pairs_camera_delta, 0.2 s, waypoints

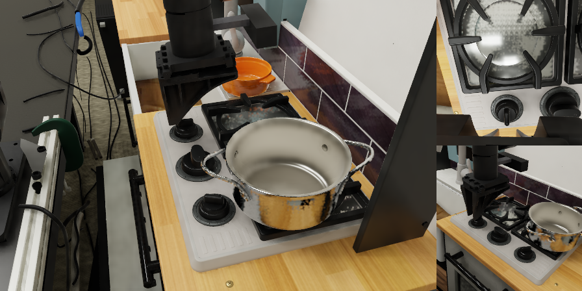R -66 -46 544, 9 79 61, 16 59 -79, 23. Camera 343, 0 -79 -61

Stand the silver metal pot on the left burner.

position x=+39 y=-30 z=-49 rotation rx=-0.5 ry=+2.2 rz=-6.1 grip=+2
